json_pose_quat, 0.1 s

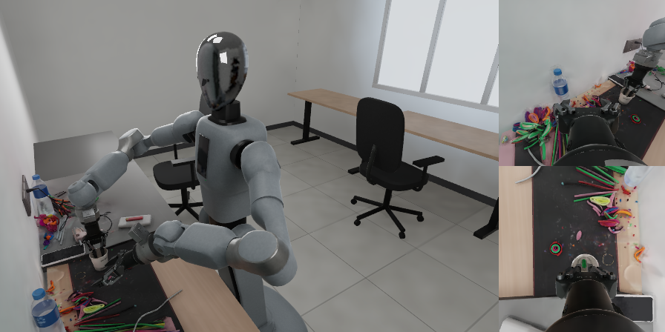R 459 -246 26, 1 14 -99, 100 -9 -1, 16. L 495 24 174, 67 -53 -53, -62 -78 0, 90. Camera 549 940 927, -52 -74 -42, -82 57 0
{"right": {"position": [0.459, -0.246, 0.026], "rotation": [0.050, -0.736, -0.673, -0.050], "gripper": 0.016}, "left": {"position": [0.495, 0.024, 0.174], "rotation": [0.159, 0.826, -0.287, 0.458], "gripper": 0.090}}

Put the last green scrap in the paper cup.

{"right": {"position": [0.460, -0.244, 0.026], "rotation": [0.050, -0.735, -0.674, -0.050]}}
